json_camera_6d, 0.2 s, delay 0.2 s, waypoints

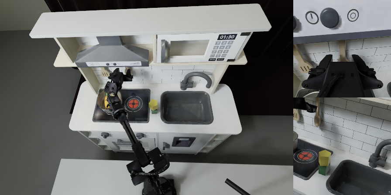R -99 -110 690, 16 -69 71, 99 12 -11, 37. Camera 775, -7 -50 -86
{"arm": {"position": [-0.099, -0.110, 0.690], "rotation": [0.007, -0.714, -0.701, 0.988, 0.115, -0.107], "gripper": 0.037}}

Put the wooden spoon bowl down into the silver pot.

{"arm": {"position": [-0.098, -0.120, 0.702], "rotation": [-0.004, -0.702, -0.712, 0.984, 0.125, -0.129], "gripper": 0.039}}
